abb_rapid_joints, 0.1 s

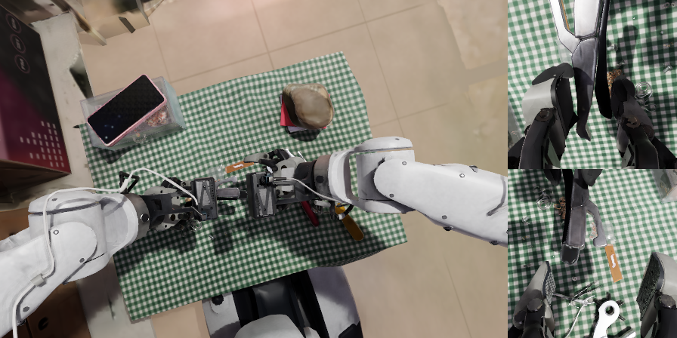R joints -29 -32 5 -106 -40 -23 15, 372 -60 160, 20 79 -58, 98 -21 5, 79. L joints -8 -55 33 -97 33 -27 -19, 371 62 133, -2 -48 -88, -98 18 -7, 31. Camera 374 -71 683, 3 0 -100, -29 -96 -1
T_ROB_R: MoveAbsJ [-29.3,-31.6,5.2,-106.3,-39.6,-22.9,15.4], vmax, fine, tool0;
T_ROB_R: g_MoveTo 79.0;
T_ROB_L: MoveAbsJ [-7.9,-54.9,32.8,-96.7,32.7,-27.3,-18.9], vmax, fine, tool0;
T_ROB_L: g_MoveTo 31.0;

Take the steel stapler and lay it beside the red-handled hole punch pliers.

T_ROB_R: MoveAbsJ [-29.7,-32.1,4.8,-105.6,-42.6,-24.4,12.5], vmax, fine, tool0;
T_ROB_R: g_MoveTo 78.7;
T_ROB_L: MoveAbsJ [-7.8,-54.9,32.7,-96.8,32.6,-27.2,-19.0], vmax, fine, tool0;
T_ROB_L: g_MoveTo 0.0;
